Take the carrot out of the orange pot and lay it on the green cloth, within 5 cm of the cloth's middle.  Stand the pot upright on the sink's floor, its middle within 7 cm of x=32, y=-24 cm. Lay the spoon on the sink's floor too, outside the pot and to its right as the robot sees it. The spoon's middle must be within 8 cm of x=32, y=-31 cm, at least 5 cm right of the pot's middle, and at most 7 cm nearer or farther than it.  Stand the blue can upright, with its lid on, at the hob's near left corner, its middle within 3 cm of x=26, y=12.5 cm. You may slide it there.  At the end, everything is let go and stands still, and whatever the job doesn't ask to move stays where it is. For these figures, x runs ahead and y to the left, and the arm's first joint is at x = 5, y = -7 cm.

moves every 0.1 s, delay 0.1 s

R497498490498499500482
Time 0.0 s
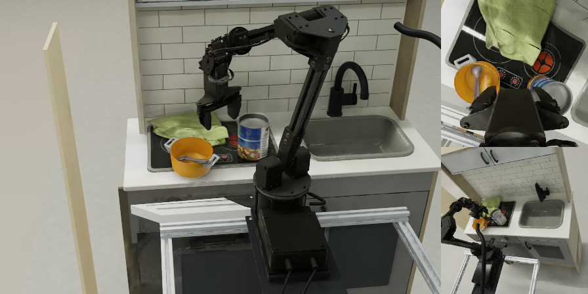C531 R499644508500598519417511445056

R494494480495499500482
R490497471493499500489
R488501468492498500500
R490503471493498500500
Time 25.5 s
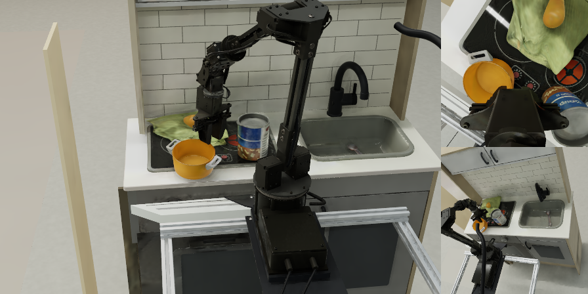C531 R495652505493600501431496428025

R498497500
R498497500
R497496500
R498497500
R499498500
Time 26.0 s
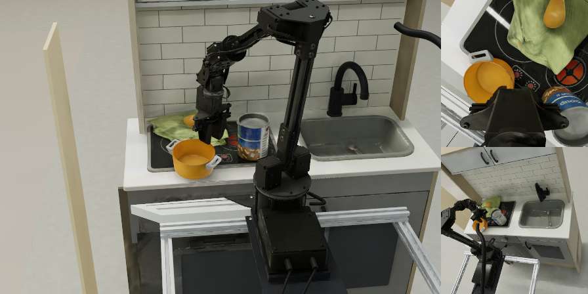C531 R495652505493600502431496428025

hold
hold
hold
R499508501
R499518500
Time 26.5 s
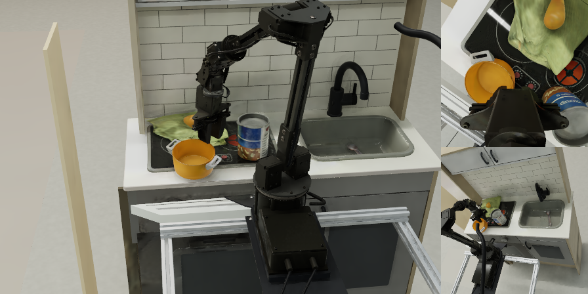C531 R494652505492600503431497428025

R500522499
R499522498
R500514498498500498475
R501507497498499499475
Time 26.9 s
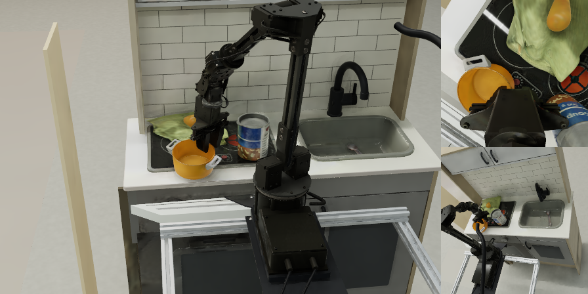C531 R493658505491599504431497427012

R501503498499500499488
R501503499
R502503499
R501503499
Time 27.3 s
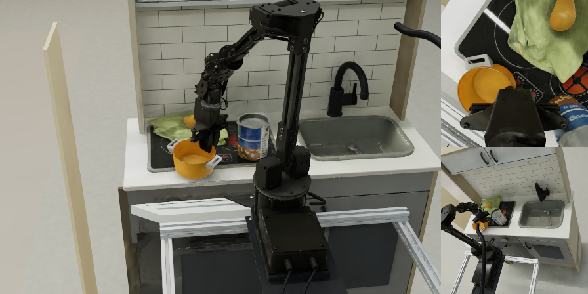C531 R493658505491599504432497427004

R502493501
R502484502
R502476502
R500471505
R500475505
R500480504
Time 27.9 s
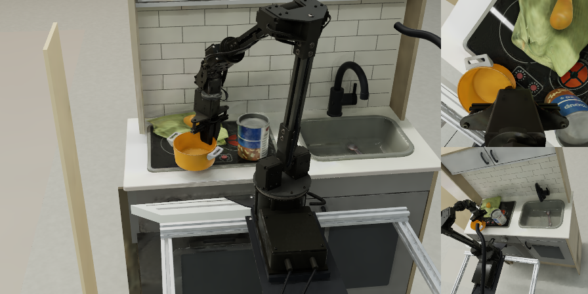C531 R494652504492600501433495426004

R501487503
R501492504
R501495503
R501495503
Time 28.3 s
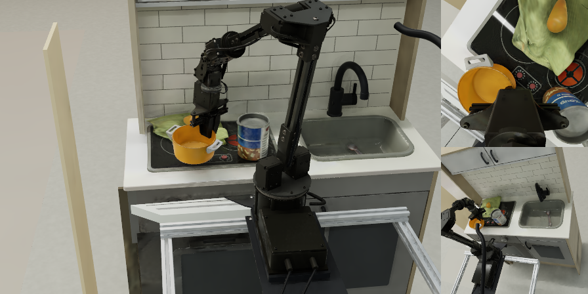C531 R493649504491600501433495426004

R501495503
R502495503
R501496502
R501497501
hold
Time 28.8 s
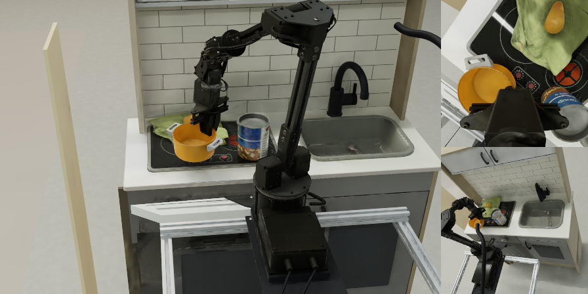C531 R494648505492600502433496426004

hold
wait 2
R505491501500505500496
R510482501499510501496
R517474504500515501496
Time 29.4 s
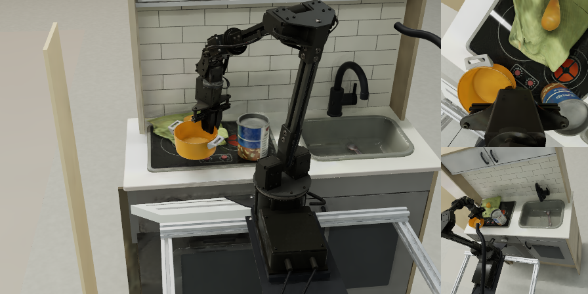C531 R495646505492600502429496430004

R522470505500518501496
R523477506500516501496
R523485507500514501496
R524492507499516501496
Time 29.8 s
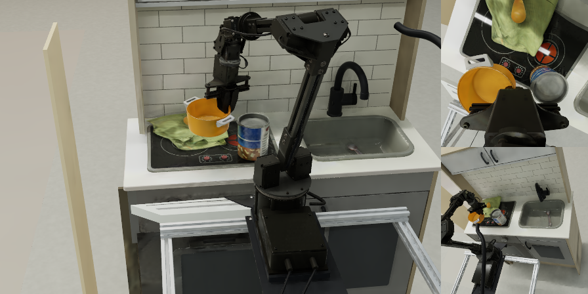C531 R503636507492600502415494447004

R525495508500518501496
R529499509499519502496
R533501510499518502496
R524501507499512501496
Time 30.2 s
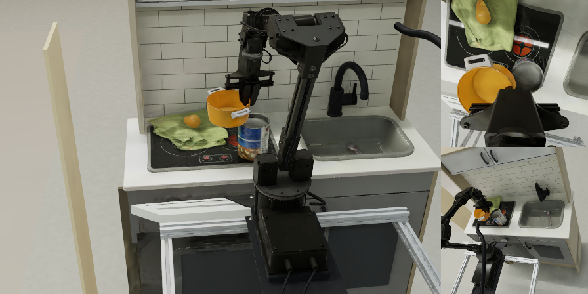C531 R514634510492600504405494470004

R523501507499512501496
R528502509498514502496
R522502508498512502496
R523503508498512502496
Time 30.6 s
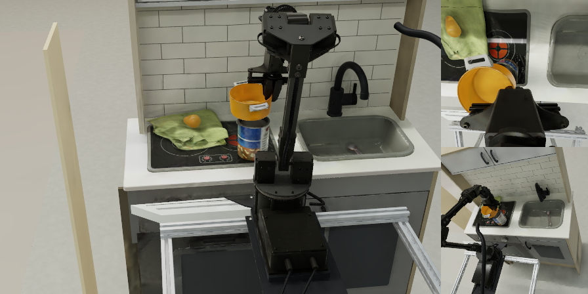C531 R525633514493600506401494489004

R528503509498515502496
R523503507498512502496
R522503507498512502496
R528503509498515503496
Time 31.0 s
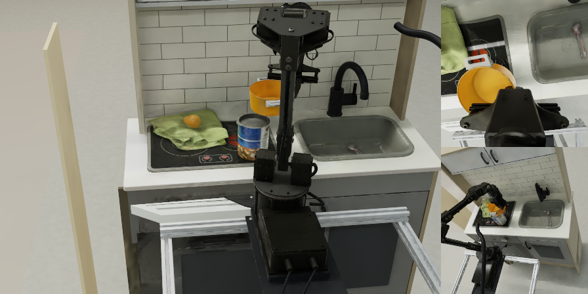C531 R535633517494600506400494506004

R522504508498512503496
R523504508498512503496
R528503510498515503496
R522503507498512502496
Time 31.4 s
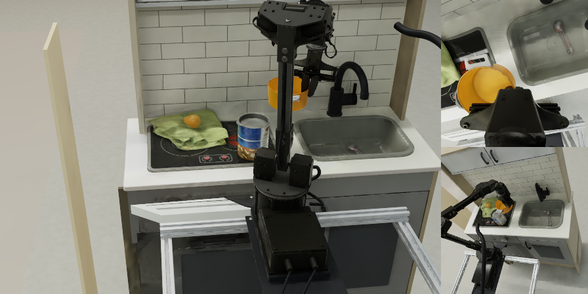C531 R545633520494600506403492522004

R521505507498513502496
R526505509498517502496
R528509509498518503496
R525513508498517503496
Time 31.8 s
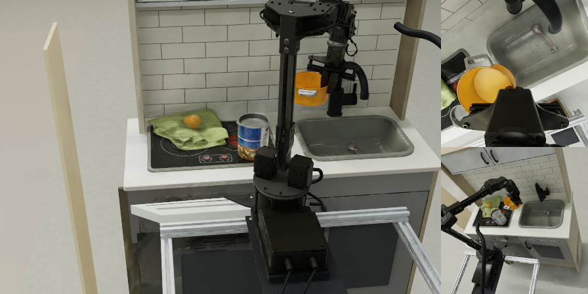C531 R555634524494600506410492543004

R522522508499510502496
R521531507500503502496
R515527506
R509530503
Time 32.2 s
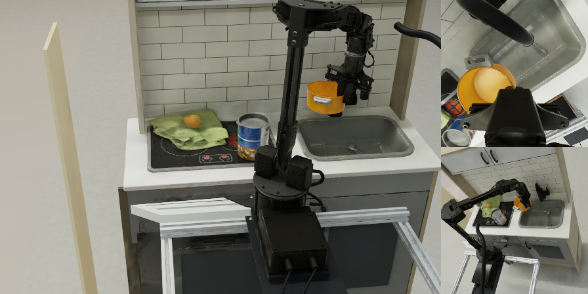C531 R565642525493600503417492555004

R506536502
R504541500
R500531498
R500530499
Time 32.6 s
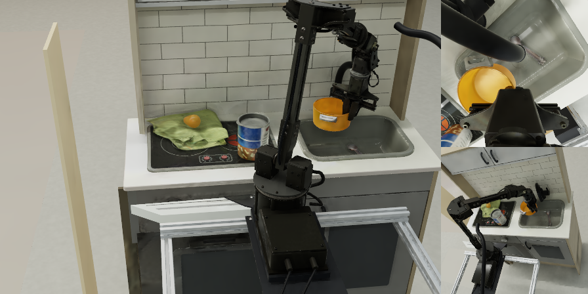C531 R567652527494600505416492554004

R501534501
R499532499
R498529498
R498525499
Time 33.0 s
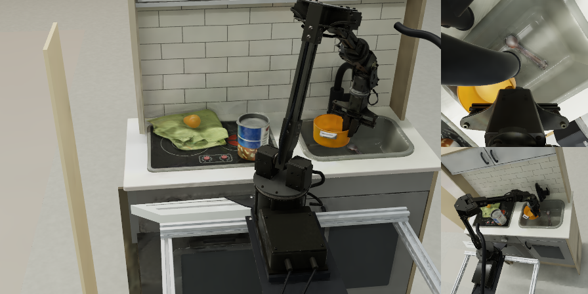C531 R569662527494600505416492554004

R497524498
R496521498
R497517498
R497515498
